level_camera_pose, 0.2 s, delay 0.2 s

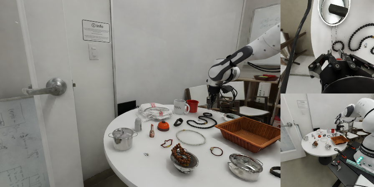R 508 347 974, -6 100 7, -73 0 -69, 32. Camera 403, 0 25 97, 100 -1 0
R627587493494600507427500431032

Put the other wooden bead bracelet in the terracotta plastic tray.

R627591493495600507427501431032
